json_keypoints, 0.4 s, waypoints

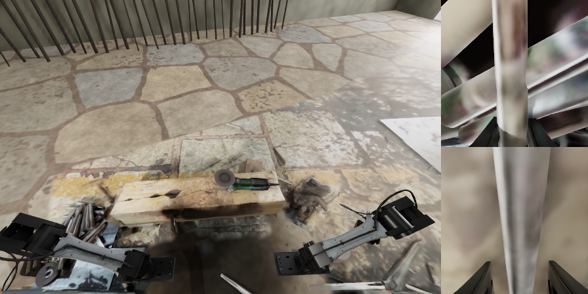R 120 -698 9, -1 1 -100, -66 -75 0, 40. L 99 744 63, 0 -3 -100, 98 -19 1, 20. Camera -102 43 1002, 65 -4 -76, -4 -100 2
{"right": {"points": [121.0, -700.1, 129.1, 139.7, -675.8, 9.2, 99.8, -721.1, 9.0]}, "left": {"points": [99.0, 746.8, 183.3, 119.0, 740.0, 63.5, 80.0, 747.4, 63.2]}}

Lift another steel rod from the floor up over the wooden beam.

{"right": {"points": [120.7, -698.3, 130.3, 125.9, -689.3, 10.4, 112.7, -704.3, 10.3]}, "left": {"points": [102.2, 747.0, 184.3, 130.9, 740.1, 64.8, 76.8, 750.4, 63.9]}}
